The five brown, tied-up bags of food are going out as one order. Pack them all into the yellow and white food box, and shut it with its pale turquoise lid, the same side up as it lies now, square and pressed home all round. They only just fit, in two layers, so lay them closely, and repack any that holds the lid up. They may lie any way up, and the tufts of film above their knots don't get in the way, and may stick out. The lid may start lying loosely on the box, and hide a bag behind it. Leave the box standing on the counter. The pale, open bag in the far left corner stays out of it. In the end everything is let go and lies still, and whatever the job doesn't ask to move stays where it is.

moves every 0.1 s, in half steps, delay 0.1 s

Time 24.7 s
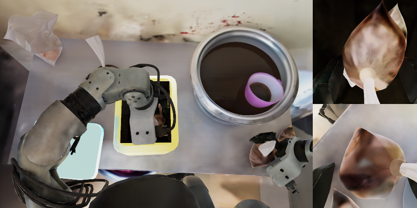C572 R568657266459591506440468573081e580584236 L497640287515598490401515499062e456591264

R495498506 L484526498497498510490e504500500
R493496511 L486524497495498508490
L486522495495498508490
R500502496 L486522495495498508490
L486522495495498508490
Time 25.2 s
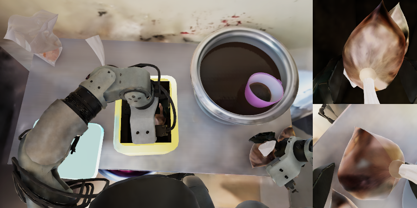C572 R568657267459591506439467573081e580583237 L497640288515598491401515500062e457591264

L486522495495498508490
L486522495495498508490
L486522495495498508490
R500500500500500500460 L494512497498500504514
R500500500500500500460 L500500500500500500510
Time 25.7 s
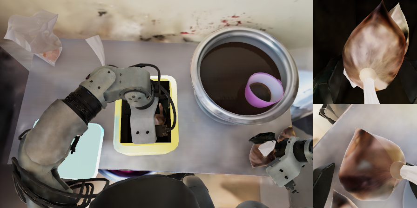C572 R568657267459591507439467572074e580583237 L497641288515598491401515499063e457590264

R500500500500500500465 L500474500502500500506
R500500500500500500479 L504442500506500499500
R502500500500500500482 L504424498508500499500
R502500500500500500483 L500426496506500501500
R498462498496500502483 L501438494504500500500
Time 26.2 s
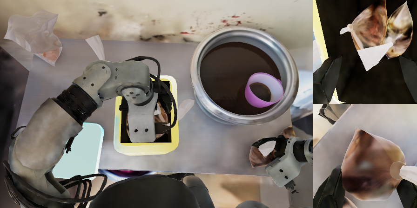C572 R568657267459591506439467572050e580583236 L496629288514599496401514500071e456584262

R496424498494502501490e495480469 L500450496e508460485
R458390500481502512490e490470477 L498474498e509466489
R420376512470498519490 L494494499
R383380527469500529490 L496510498
R382398515461502528490 L498506500
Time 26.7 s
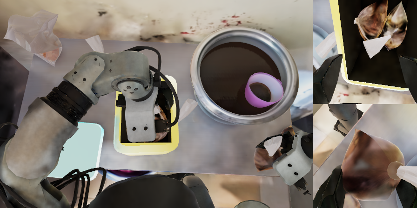C572 R560639265455588487442482579048e579579235 L496622288514599497401514499071e458578260

R395418508459504524490 L498506500
R407430503462504520490 L498504500e507486495
R430446501470506515490 Le509482493
R441456502477504514490 L498504502
R466472503487502509490 L498506500
